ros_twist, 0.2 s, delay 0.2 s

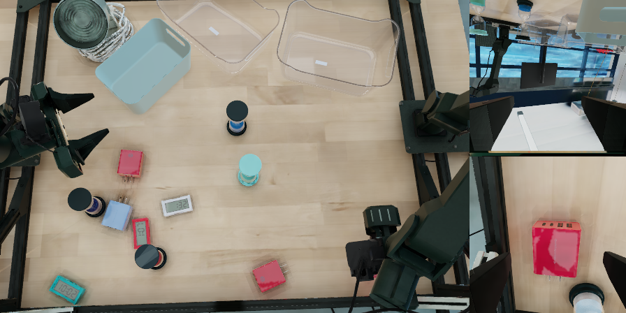R -299 -296 61, -14 -1 -99, 99 1 -14, 76. L -10 242 173, 40 -91 -6, 91 40 -12, 80. Camera -308 -4 909, 27 -2 -96, -4 -100 1

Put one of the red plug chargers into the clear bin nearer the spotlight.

right_twist: {linear: {x: -0.004, y: 0.002, z: -0.051}, angular: {x: 0.05, y: 0.00, z: -0.02}}
right_gripper: {position: 0.069}
left_twist: {linear: {x: 0.000, y: 0.000, z: 0.000}, angular: {x: 0.00, y: 0.00, z: 0.00}}
left_gripper: {position: 0.080}
